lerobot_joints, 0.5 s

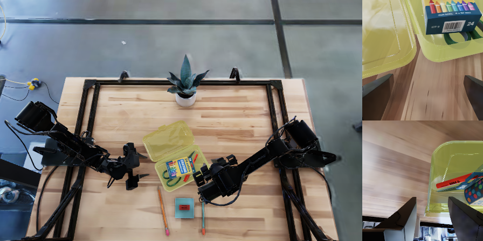R joints 28 112 69 -48 41 -89, -58 -111 64, 58 28 -76, -45 89 -2, 30. L joints -27 89 16 29 -29 -26, -67 156 33, 14 -77 -62, -98 -19 1, 70. Camera -312 -10 1042, 42 1 -91, 1 -100 -1
{"right_j1.pos": 28.5, "right_j2.pos": 112.2, "right_j3.pos": 68.6, "right_j4.pos": -47.8, "right_j5.pos": 40.6, "right_j6.pos": -88.9, "right_grip.pos": 38, "left_j1.pos": -27.3, "left_j2.pos": 89.4, "left_j3.pos": 16.3, "left_j4.pos": 28.6, "left_j5.pos": -29.1, "left_j6.pos": -26.2, "left_grip.pos": 88}

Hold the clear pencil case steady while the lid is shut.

{"right_j1.pos": 26.1, "right_j2.pos": 114.9, "right_j3.pos": 65.4, "right_j4.pos": -40.4, "right_j5.pos": 40.6, "right_j6.pos": -91.2, "right_grip.pos": 0, "left_j1.pos": -27.0, "left_j2.pos": 96.0, "left_j3.pos": 16.1, "left_j4.pos": 35.3, "left_j5.pos": -29.0, "left_j6.pos": -25.4, "left_grip.pos": 88}
